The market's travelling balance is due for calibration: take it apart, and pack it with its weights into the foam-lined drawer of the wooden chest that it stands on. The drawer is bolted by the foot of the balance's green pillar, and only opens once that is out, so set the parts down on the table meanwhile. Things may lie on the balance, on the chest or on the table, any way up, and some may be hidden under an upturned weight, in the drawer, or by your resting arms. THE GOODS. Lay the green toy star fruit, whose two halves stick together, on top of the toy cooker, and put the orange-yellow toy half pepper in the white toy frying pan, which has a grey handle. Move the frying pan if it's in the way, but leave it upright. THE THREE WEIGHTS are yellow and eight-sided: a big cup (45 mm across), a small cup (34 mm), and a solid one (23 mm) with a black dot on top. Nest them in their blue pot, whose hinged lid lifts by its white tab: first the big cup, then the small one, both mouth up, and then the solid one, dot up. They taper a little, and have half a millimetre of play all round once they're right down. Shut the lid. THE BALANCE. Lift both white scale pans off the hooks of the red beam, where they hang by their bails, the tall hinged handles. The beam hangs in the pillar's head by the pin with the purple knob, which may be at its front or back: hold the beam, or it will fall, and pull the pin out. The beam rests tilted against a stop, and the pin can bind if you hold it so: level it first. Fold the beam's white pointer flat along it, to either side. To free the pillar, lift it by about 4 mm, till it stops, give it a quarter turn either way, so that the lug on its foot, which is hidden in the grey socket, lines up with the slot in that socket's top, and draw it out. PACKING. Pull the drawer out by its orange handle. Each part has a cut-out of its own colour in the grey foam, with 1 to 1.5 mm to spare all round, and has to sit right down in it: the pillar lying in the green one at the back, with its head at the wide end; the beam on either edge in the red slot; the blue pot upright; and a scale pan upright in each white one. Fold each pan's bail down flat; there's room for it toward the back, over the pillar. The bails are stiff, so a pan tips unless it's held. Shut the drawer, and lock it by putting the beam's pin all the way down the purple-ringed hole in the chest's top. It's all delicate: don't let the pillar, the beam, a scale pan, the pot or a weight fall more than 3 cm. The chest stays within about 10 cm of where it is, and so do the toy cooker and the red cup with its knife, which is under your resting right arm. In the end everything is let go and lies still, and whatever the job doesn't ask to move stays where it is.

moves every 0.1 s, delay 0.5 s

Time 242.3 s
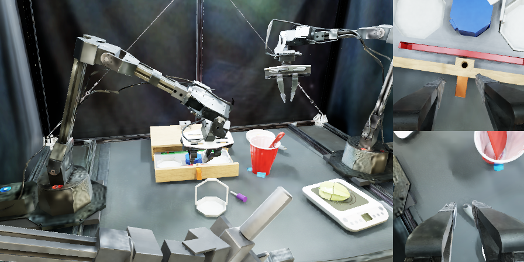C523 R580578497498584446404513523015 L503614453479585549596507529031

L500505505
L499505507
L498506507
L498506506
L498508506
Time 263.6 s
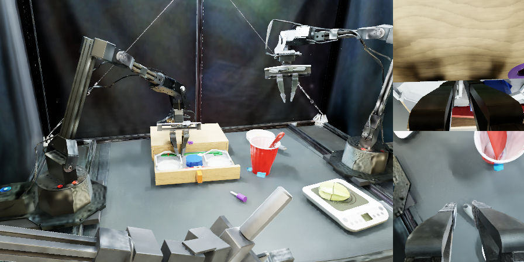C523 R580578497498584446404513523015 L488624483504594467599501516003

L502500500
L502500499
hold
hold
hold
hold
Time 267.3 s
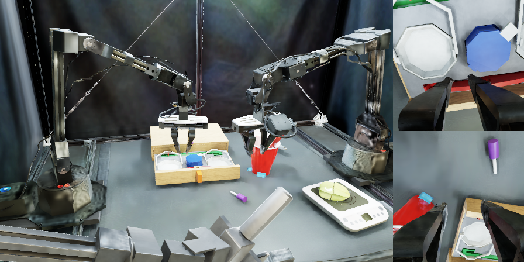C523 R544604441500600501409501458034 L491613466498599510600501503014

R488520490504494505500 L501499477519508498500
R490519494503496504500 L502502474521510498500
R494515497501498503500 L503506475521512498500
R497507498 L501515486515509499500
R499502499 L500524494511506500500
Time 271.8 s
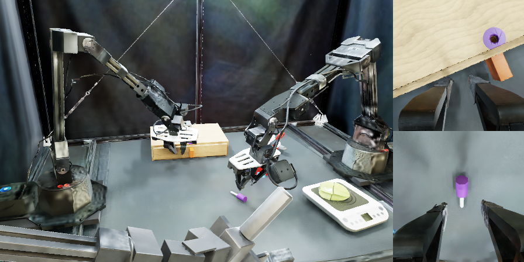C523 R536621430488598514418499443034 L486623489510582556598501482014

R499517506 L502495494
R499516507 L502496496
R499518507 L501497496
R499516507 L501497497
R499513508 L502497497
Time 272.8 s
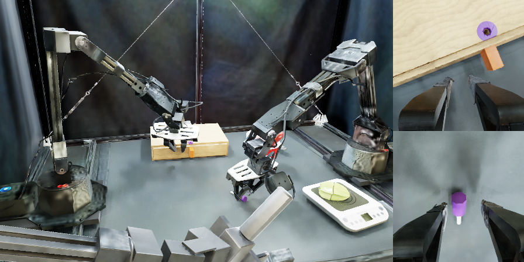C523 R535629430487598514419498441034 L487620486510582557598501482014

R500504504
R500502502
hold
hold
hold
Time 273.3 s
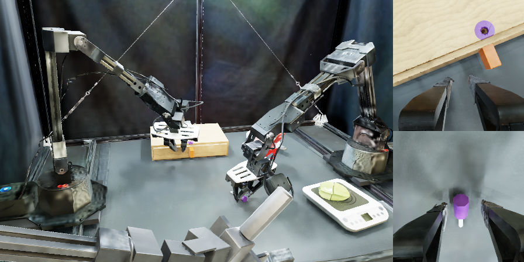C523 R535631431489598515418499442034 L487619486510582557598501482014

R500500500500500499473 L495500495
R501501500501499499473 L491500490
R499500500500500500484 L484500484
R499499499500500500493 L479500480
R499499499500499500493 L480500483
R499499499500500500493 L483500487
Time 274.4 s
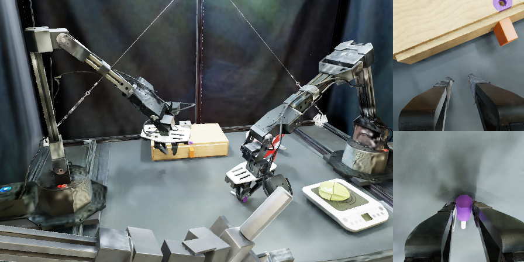C523 R535631432490598515418500443015 L479619478510582557598501481014

R490465509489508503490
R486468515485511503490 L500502500
R484471519483513503490
R481473523481516504490 L499502500
R480473523481516505490 L499502500
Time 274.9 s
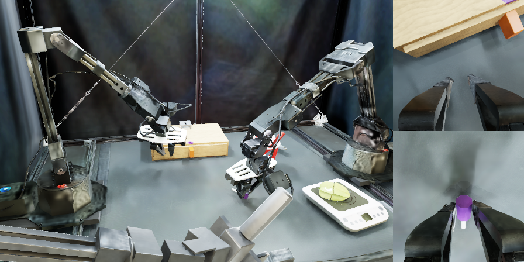C523 R536627432492599514417501445015 L478619477511582557598500481014

R479473525481516505490
R481474525481515504490
R480473526481516505490
R478473527481516505490
R477473527482516506490
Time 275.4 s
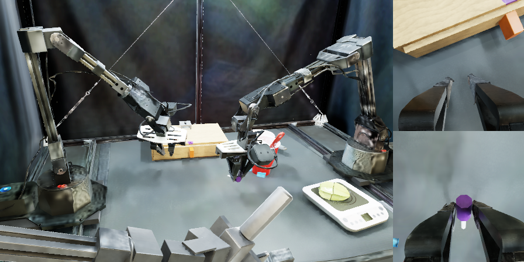C523 R530618441491599492407489464015 L478619477510582557598500481014

R477473527482516506490
R479475527481515506490
R479475528481515506490
R479478530481516505490
R479480529481516505490
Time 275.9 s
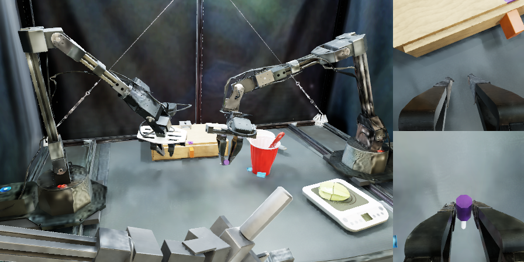C523 R522612453484594469402480491015 L478619477510582557598501481014

R480482529481516504490
R479481529481515505490
R479483528481515505490
R480483529481515505490
R480483529481515505490
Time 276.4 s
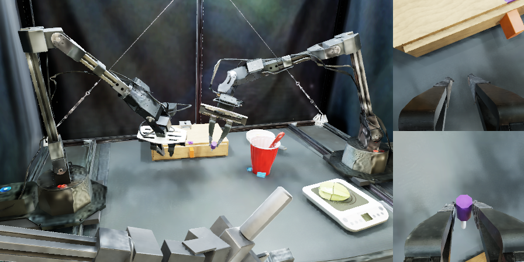C523 R514604467468581451405475520016 L478619477510582557598501481014

R480482527481515505490
R481484527481515505490
R482485527481515506490
R482487526481515505490
R483488525481515505490
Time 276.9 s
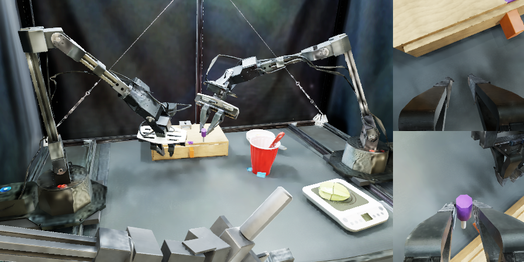C523 R506599480452565441414480548016 L478619477510582557598501481014

R485494520483513505490
R488501517485511504490
R493508511490507502490
R497511505494504501490
R499511500497502501490
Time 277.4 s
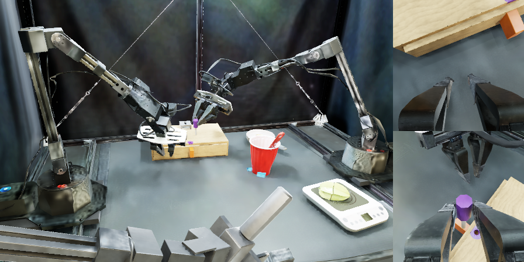C523 R499595491436545438428492569016 L478619477510582557598501481014

R499509500497502501490
R500508500
R500507500
R500506499
R500506500
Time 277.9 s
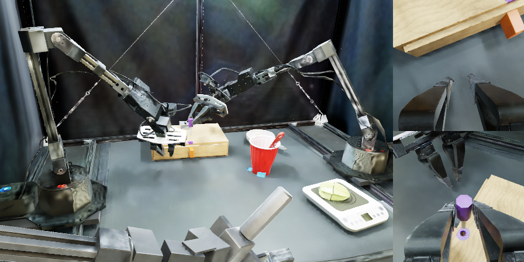C523 R495599496428535440435498576016 L478619477510582557598501481014

R500504499
hold
hold
hold
R501498499
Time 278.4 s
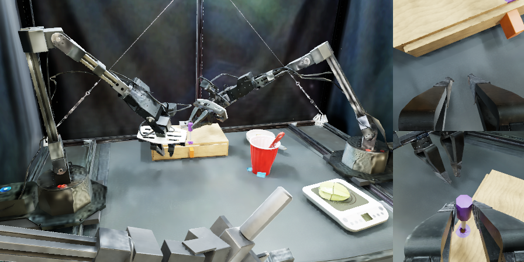C523 R495602496428534440436499577016 L478619477510582557598501481014

hold
R500497500
R500498500
hold
R500498500
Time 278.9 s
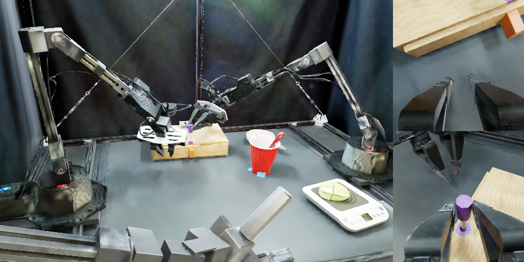C523 R495603496427534440436500577016 L478619477510582557598501481014

hold
R500498500
R499497500
R500498500
hold
R500498500
hold
R500497500
hold
R500497500
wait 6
R500501500
R501503500
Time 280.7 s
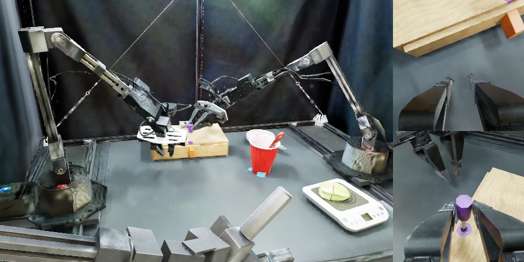C523 R495603496427534440436500577016 L478619477510582557598501482014

R501503500
R501504499
R500505500
R500507500
R500506500
R500507500
R500510500
R500512500
R500515500
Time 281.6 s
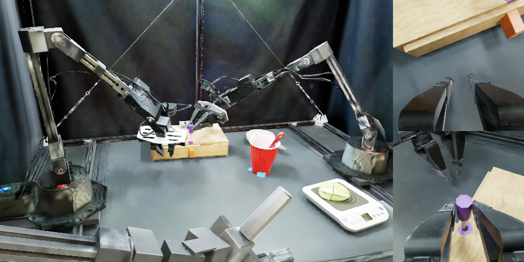C523 R496603495427533440436499577016 L478619477510582557598501482014

R500519500
R499519501
R500521500
R500520500
R500520500
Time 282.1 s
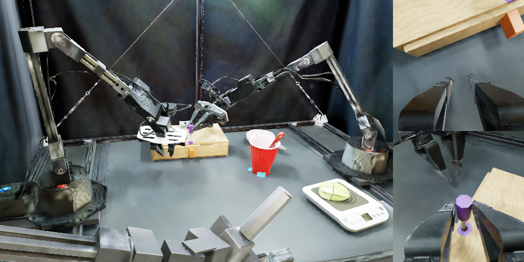C523 R496604495427533440436498577016 L478619477510582557598501482014

R500520500
R499520500
R500519501
R499517500
R499517500
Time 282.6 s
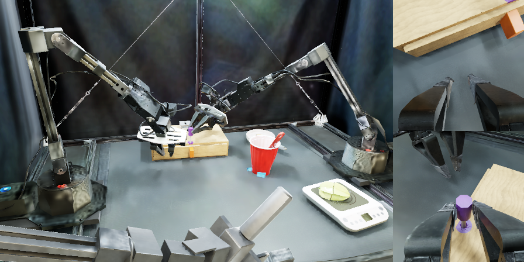C523 R495607496427533440436498577016 L478619477510582557598501482014

R500516499
R500513500
R500511499
R500512499
R500512499
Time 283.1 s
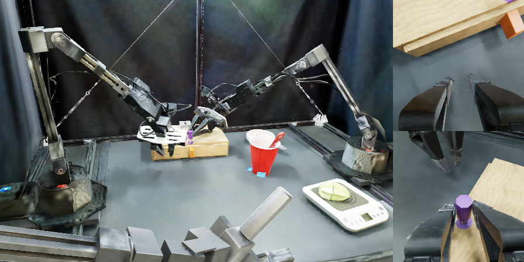C523 R495610496427533440436498577016 L478619477510582557598501482014

R500512499
R500509499
R500505499
R500503499
hold
hold
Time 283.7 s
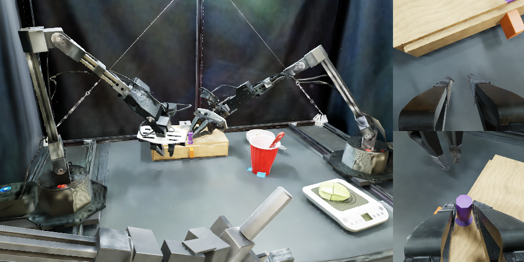C523 R495612496427533440436499577016 L478619477510582557598501482014

hold
hold
hold
hold
hold
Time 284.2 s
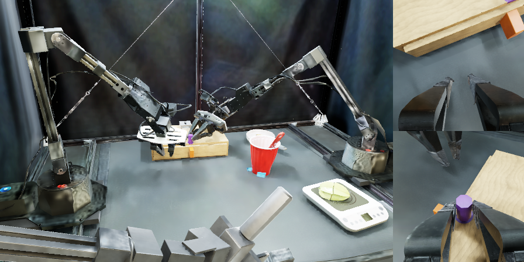C523 R495613496427533440437500577016 L478619477510582557598501482014

R500499500500500500519
R500500500500500500519
R500499499500500500515
R500498501
R499498500
R499498500
R499498501
R499498500
hold
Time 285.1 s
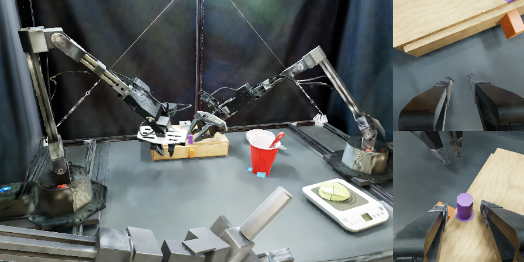C523 R496614496427534440436500577033 L478619477510582557598501482014

R502494502
R505491504
R511483508
R516474514
R518468517
R519468519
R516475514
R513479511
R508487507
R505492503
R504495502
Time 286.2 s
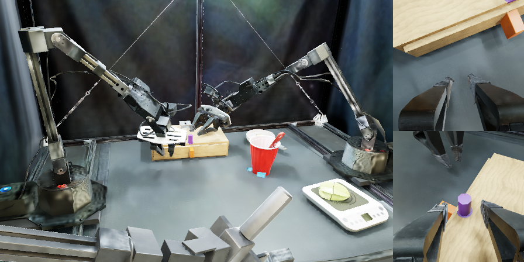C523 R500606500427533440436500577033 L478619477510582557598501482014

R503495501
R503494502
R503495502
R503496503
R502498502
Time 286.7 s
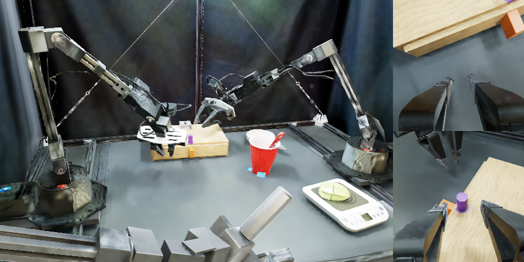C523 R503602502427533440436500577033 L478619477510582557598501482014

R501498501
hold
hold
hold
hold
hold
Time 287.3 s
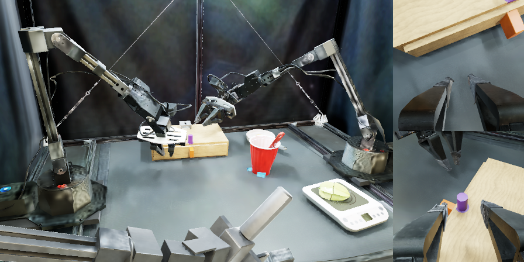C523 R503601502427533440437500577033 L478619477510582557598501482014

hold
hold
hold
hold
hold
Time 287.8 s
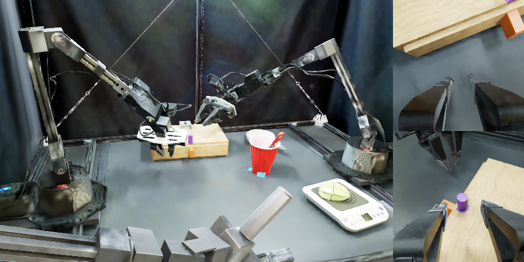C523 R504601502427533440437500577033 L478619477510582557598501482014

hold
hold
hold
hold
hold
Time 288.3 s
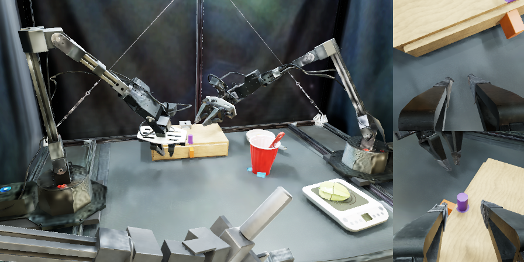C523 R504601502427533440437500577033 L478619477510582557598501482014

done
